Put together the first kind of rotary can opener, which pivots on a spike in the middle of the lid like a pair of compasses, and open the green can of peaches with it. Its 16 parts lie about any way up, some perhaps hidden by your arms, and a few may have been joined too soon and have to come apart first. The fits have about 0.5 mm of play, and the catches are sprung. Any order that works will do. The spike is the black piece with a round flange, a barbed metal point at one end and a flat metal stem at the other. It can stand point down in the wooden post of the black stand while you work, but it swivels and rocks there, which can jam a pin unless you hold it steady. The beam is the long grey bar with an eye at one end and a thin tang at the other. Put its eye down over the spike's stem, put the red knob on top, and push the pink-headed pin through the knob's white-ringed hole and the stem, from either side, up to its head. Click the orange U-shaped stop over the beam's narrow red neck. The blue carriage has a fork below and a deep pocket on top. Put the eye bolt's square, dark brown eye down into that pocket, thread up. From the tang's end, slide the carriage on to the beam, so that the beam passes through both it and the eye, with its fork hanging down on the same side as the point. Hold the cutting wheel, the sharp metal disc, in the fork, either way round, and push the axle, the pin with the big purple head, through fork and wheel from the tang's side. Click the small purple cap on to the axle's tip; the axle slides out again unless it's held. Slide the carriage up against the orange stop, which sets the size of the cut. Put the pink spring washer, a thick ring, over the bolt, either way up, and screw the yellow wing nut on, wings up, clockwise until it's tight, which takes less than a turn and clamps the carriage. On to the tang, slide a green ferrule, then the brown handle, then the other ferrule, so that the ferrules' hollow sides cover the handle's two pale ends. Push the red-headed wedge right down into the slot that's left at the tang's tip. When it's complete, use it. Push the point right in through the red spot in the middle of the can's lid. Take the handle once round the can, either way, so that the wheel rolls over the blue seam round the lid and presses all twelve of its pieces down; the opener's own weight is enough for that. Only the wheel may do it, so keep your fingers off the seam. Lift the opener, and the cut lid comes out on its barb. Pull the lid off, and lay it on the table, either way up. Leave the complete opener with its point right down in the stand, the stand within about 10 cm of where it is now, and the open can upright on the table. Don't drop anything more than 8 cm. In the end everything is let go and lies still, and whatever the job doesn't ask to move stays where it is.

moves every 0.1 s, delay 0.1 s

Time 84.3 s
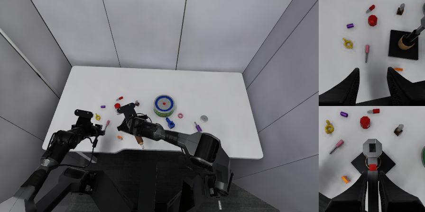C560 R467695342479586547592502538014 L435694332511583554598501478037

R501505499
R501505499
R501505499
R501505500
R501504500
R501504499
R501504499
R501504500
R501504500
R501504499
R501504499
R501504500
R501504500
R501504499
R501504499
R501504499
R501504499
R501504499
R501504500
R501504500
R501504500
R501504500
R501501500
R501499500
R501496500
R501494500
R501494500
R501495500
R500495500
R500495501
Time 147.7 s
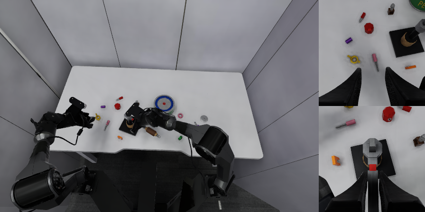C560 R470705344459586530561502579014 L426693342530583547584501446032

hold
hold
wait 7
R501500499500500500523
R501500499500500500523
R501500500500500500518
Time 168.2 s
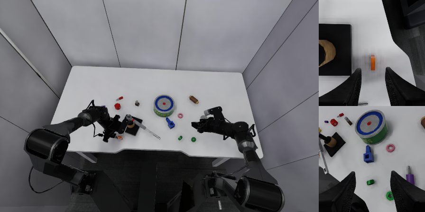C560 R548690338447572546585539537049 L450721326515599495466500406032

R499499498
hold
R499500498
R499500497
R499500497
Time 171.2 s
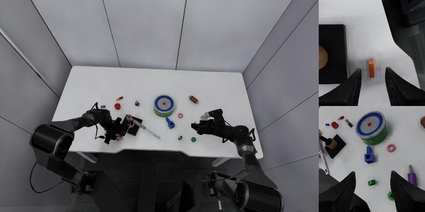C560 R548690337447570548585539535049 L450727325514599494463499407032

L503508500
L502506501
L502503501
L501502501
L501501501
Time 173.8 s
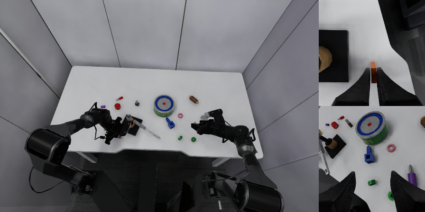C560 R548690337447570548585539535049 L453720324515599495468500405006

L516437508502469502494
L515442512503465502494
L515452516503464502494
L515458519504463501494
L515466521504463500494
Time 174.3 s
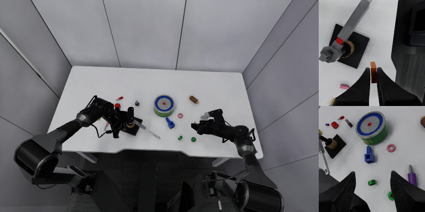C560 R548690337447570548585539535049 L462699328513599504509503400006

L515471522504462499494
L516480523503462499494
L517486524503462498494
L516496524503463498494
L515503523503465498494
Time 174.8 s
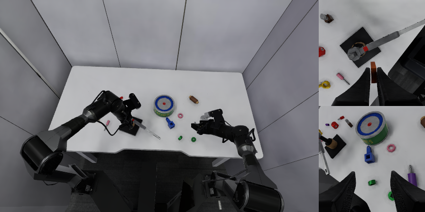C560 R548690337447570548585539536049 L471692336509599513556505418006

L510511520503471499494
L507515516503477499494
L504514512503486499494
L501513509503492499494
L500507507502497500494
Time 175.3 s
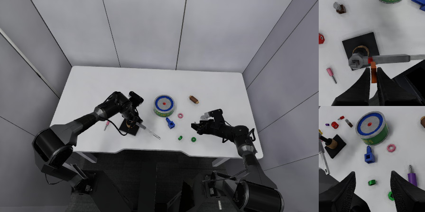C560 R548690337447570548585539536049 L475698341504599516580506441006

L500502506
L500498505
L500497506
L500497506
L500497505
L500497505
L500497506
L500497506
L500497505
L500497505
L500497506
L500497505
L500497505
L500497505
L500497505
L500497505
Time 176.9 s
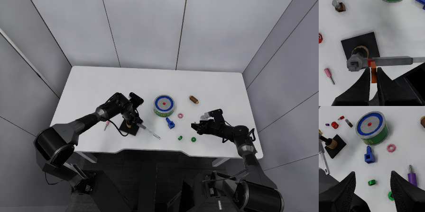C560 R548690337447570548585539536049 L475700342504599516581506442006

L500497505
L500497504
L501497503
L501498502
L501498502
L501498502
L501498502
L501498502
L501498502
L501498502
L501498502
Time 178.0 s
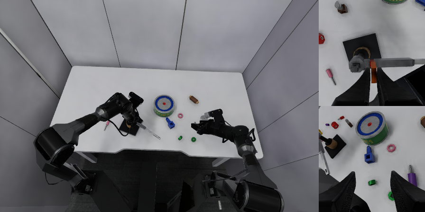C560 R548690337447570548585539536049 L475700342504598517581507442006

hold
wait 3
L499502502
L499504503
L499504503
L499503502
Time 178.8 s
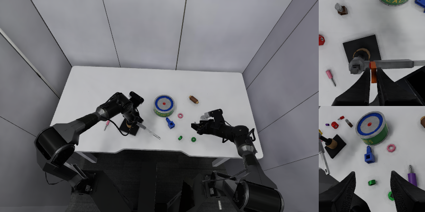C560 R548690337447570548585539536049 L475700343504598517581507442006

L499502501
hold
L498501501
L498501501
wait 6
L499501499
hold
hold
L499501499
L499501499
L499501499
L499501499
L499501498
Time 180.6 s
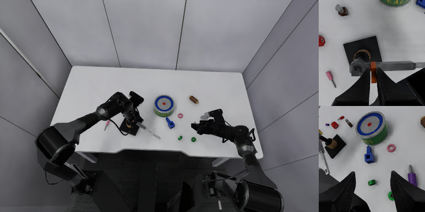C560 R548690337447570548585539536049 L475700344504598518581507442007

hold
hold
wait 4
L500501500
L500502501
L500503501
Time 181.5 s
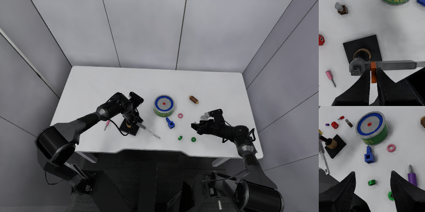C560 R548690337447570548585539536049 L475701343504598517581507442007

L500503501
L499504500
L499505500
L500504500
L500503500
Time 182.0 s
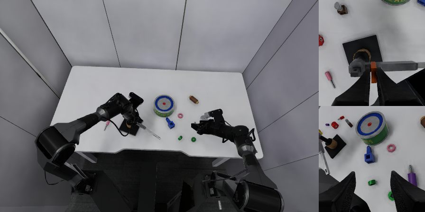C560 R548690337447570548585539536049 L475702344504598518581507442007

L500502500
L500502500
L500502500
L500502501
L500502500
L500502500
L500502500
L500502500
L500502500
L500502500
L500502501
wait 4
L500499500
L500496499
L500492499
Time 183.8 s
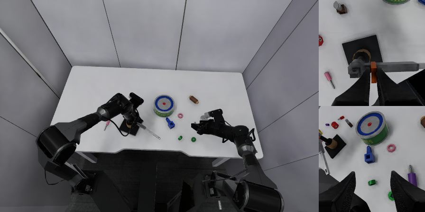C560 R548690337447570548585539536049 L475703344504598517581507442007

L500490499
L500490500
L500491500
L500492500
L500492500
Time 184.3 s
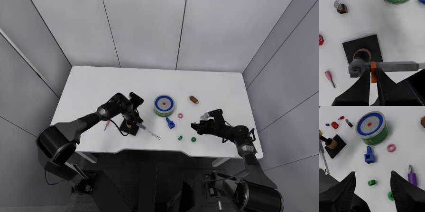C560 R548690337447570548585539536049 L475703344503599517581507442007

L500492500
L500492500
L500492500
L500492500
L500493500
L500495500
L500496500
L500497500
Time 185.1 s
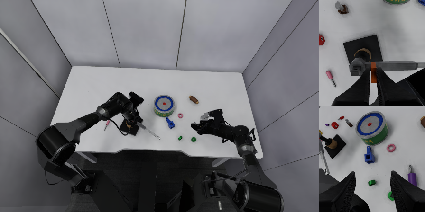C560 R548690337447570548585539536049 L475701344503599517581507442007

L500498500
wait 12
L500502500
L500503500
L500504500
L500506500
L500507500
L500508499
L500508499
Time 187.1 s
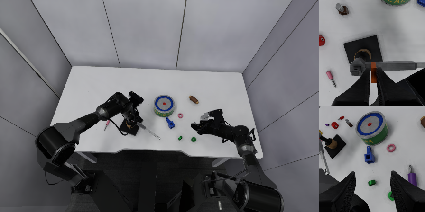C560 R548690337447570548585539536049 L475701344504598517581507442007

L500507500
L500506500
L500505500
L500505500
L500505500
L500505500
L500505500
L500505500
L500505499
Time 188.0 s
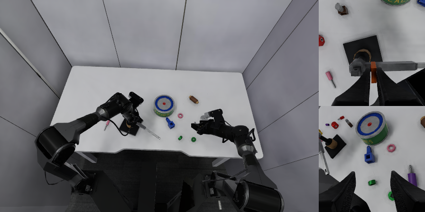C560 R548690337447570548585539536049 L475702344504598518581507442007

L500504499
L500503500
L500503500
L500503500
L500503500
L499503500
L499503500
L500502500
L500502500
L500502500
L500502500
L500502500
L500502500
L500502500
hold
L499505500
L499508501
L499507500
L500509500
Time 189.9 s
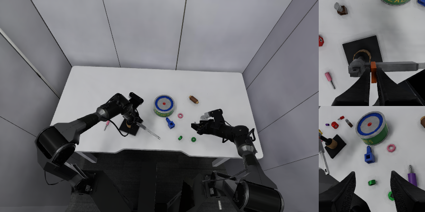C560 R548690337447570548585539536049 L475703344504598518581507442007

L500509500
L499511500
L499511501
L499508501
L499505500
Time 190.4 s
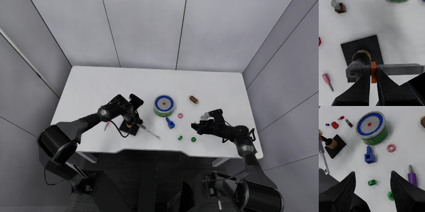C560 R548690337447570548585539536049 L475706344504598518581507442007

L500503500
L500503499
L499503499
L499503500
L499503500
L499503500
L499503499
L500503499
L500503499
L499503500
L499503500
L499503500
L500502499
L500503499
L499502499
L499501499
L499501499499499501514
L499501499499499501508
L499501499
hold
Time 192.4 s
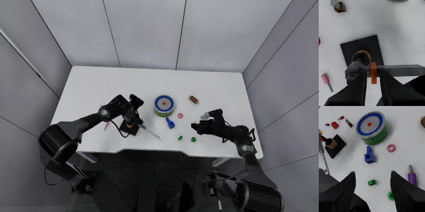C560 R548690337447570548585539536049 L475707344504598517581507442015

L499499499
L499499499
hold
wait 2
L499489497
L499480495
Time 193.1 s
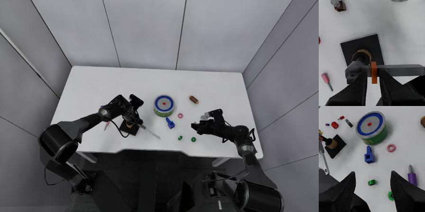C560 R548690337447570548585539536049 L474707344503599517582507443015

L499472496501500499540
L500468497502500499540
L497470506505494498528
L493473515507489498509
L484479527511480499500
